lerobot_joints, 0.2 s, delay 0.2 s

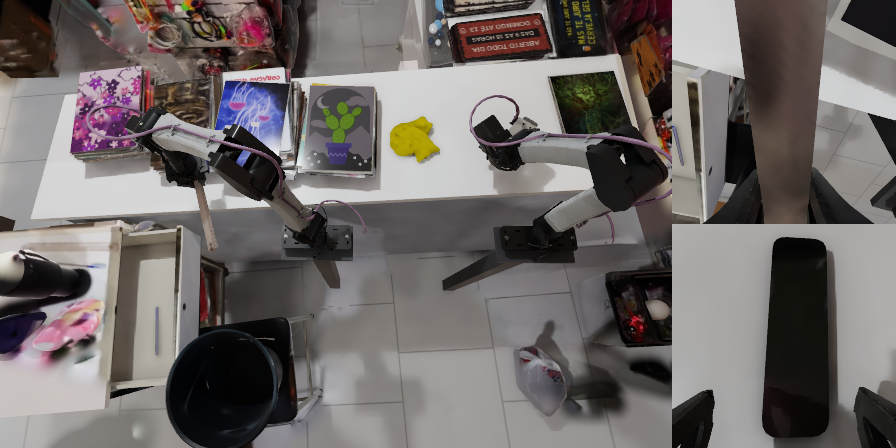R joints 36 89 36 -23 41 68, 275 -246 53, 53 -42 -74, -61 -79 1, 71. L joints 65 105 90 -76 -8 46, 119 624 153, -14 4 -99, 32 -95 -8, 21. Camera -250 195 1048, 27 6 -96, 2 -100 -5
{"right_j1.pos": 35.8, "right_j2.pos": 88.8, "right_j3.pos": 36.2, "right_j4.pos": -23.1, "right_j5.pos": 40.6, "right_j6.pos": 68.2, "right_grip.pos": 80, "left_j1.pos": 65.0, "left_j2.pos": 105.0, "left_j3.pos": 89.9, "left_j4.pos": -76.4, "left_j5.pos": -8.4, "left_j6.pos": 46.2, "left_grip.pos": 23}

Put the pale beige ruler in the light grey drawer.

{"right_j1.pos": 35.0, "right_j2.pos": 95.8, "right_j3.pos": 33.9, "right_j4.pos": -14.5, "right_j5.pos": 43.1, "right_j6.pos": 70.3, "right_grip.pos": 81, "left_j1.pos": 74.1, "left_j2.pos": 109.5, "left_j3.pos": 88.0, "left_j4.pos": -67.7, "left_j5.pos": -10.2, "left_j6.pos": 59.5, "left_grip.pos": 11}
